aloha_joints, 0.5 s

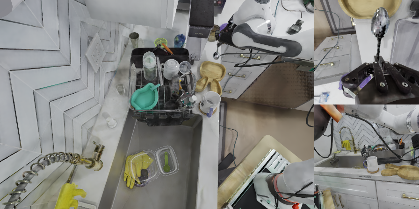R joints -59 39 44 -81 -32 129 48, 709 -357 95, 29 -14 -95, 83 53 18, 9. Camera 379 423 765, 35 -29 -89, -65 -76 0
[-1.029, 0.686, 0.760, -1.409, -0.567, 2.257, 0.844, 0.10]

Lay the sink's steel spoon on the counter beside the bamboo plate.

[-0.909, 0.912, 0.705, -1.087, -0.597, 2.183, 0.771, 0.00]
